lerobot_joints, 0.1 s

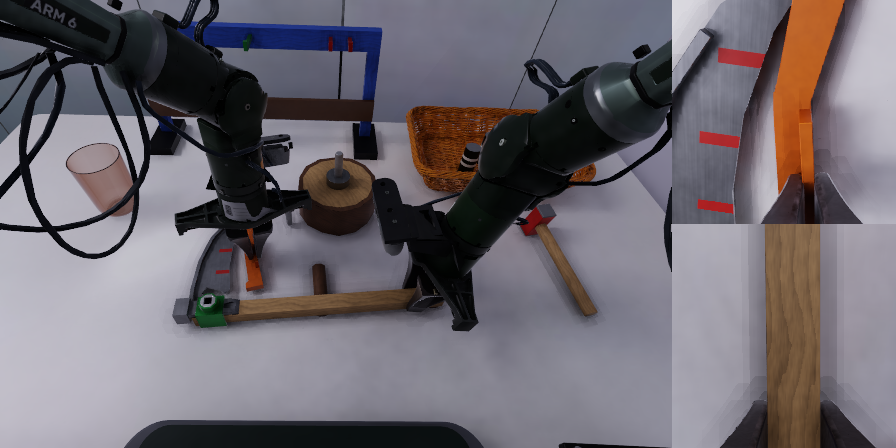R joints 25 108 -41 32 30 -99, 223 -134 21, -7 26 -96, 99 10 -4, 20. L joints -35 119 -71 0 49 -55, 288 83 32, -5 0 -100, 30 -95 -1, 4. Camera -19 -18 439, 65 -3 -76, 0 -100 3
{"right_j1.pos": 24.7, "right_j2.pos": 108.1, "right_j3.pos": -41.5, "right_j4.pos": 32.1, "right_j5.pos": 29.7, "right_j6.pos": -98.9, "right_grip.pos": 20, "left_j1.pos": -34.9, "left_j2.pos": 118.7, "left_j3.pos": -71.4, "left_j4.pos": 0.5, "left_j5.pos": 48.6, "left_j6.pos": -54.8, "left_grip.pos": 4}

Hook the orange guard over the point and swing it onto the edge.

{"right_j1.pos": 24.7, "right_j2.pos": 108.1, "right_j3.pos": -41.5, "right_j4.pos": 32.1, "right_j5.pos": 29.7, "right_j6.pos": -98.9, "right_grip.pos": 0, "left_j1.pos": -34.9, "left_j2.pos": 116.7, "left_j3.pos": -68.0, "left_j4.pos": 0.5, "left_j5.pos": 46.7, "left_j6.pos": -54.8, "left_grip.pos": 0}
